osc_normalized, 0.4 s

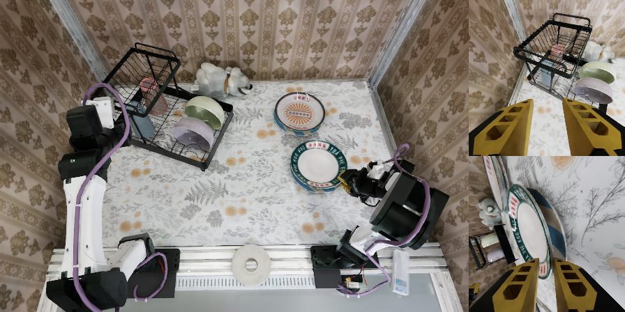R 250 -342 43, 54 52 -66, -49 -44 -75, 17. L 311 357 304, 81 13 -57, 15 -99 -1, 40. Camera -162 8 948, 50 2 -87, -1 -100 -3

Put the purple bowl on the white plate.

[-0.032, -0.011, 0.432, -0.134, -0.204, 0.218, 0.46, -0.001, 0.003, 0.000, 0.000, 0.000, 0.000, 0.17]
